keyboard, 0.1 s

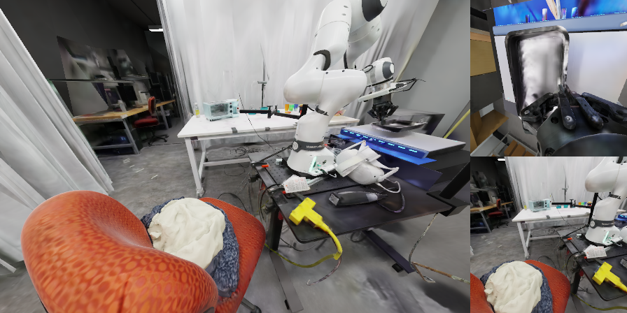R 878 236 798, 12 93 -35, -29 37 88, 9. Camera 373, -2 47 88, 100 5 0

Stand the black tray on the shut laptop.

> f4 x9
